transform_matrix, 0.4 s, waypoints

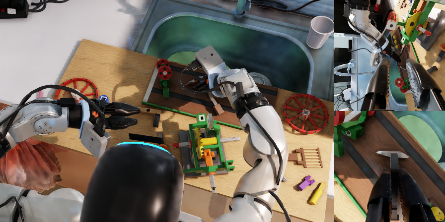R 425 -60 64, 43 41 -80, 68 -73 -1, 9. L 234 74 207, 34 -86 -37, -38 24 -89, 23. Camera -90 -50 860, 47 8 -88, 16 -99 0
right matrix: 0.592 0.680 0.434 0.425 0.544 -0.734 0.407 -0.060 0.595 -0.005 -0.804 0.064; gripper: 0.009
left matrix: -0.861 -0.381 0.337 0.234 -0.444 0.239 -0.864 0.074 0.248 -0.893 -0.374 0.207; gripper: 0.023

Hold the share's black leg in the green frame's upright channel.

right matrix: 0.541 0.754 0.372 0.406 0.419 -0.625 0.658 -0.050 0.729 -0.200 -0.654 0.152; gripper: 0.000
left matrix: -0.819 0.074 0.569 0.235 -0.549 0.184 -0.815 0.075 -0.165 -0.980 -0.110 0.218; gripper: 0.040
